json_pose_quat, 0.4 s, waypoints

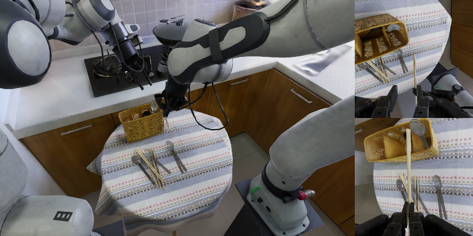R 330 -29 242, 5 34 -94, -1 -94 -34, 5. L 438 18 311, -44 -35 -82, -5 -91 41, 34. Camera -197 92 791, 65 -21 -73, -30 -95 0
{"right": {"position": [0.330, -0.029, 0.242], "rotation": [0.172, -0.985, 0.009, -0.021], "gripper": 0.005}, "left": {"position": [0.438, 0.018, 0.311], "rotation": [0.201, 0.952, -0.071, -0.218], "gripper": 0.034}}

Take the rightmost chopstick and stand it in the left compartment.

{"right": {"position": [0.324, -0.024, 0.253], "rotation": [0.190, -0.982, -0.005, -0.018], "gripper": 0.000}, "left": {"position": [0.431, 0.004, 0.299], "rotation": [0.212, 0.944, -0.064, -0.244]}}
